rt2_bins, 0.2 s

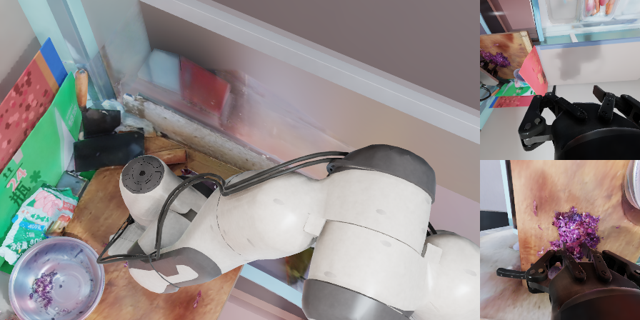R 505 -219 51, 0 1 -100, 99 14 0, 43. L 350 306 399, 50 2 -87, 2 100 3, 88. Camera 204 31 1250, 19 -37 -91, -89 -46 0

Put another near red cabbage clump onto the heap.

0 128 128 128 128 128 129 132 128 128 128 128 128 128 0
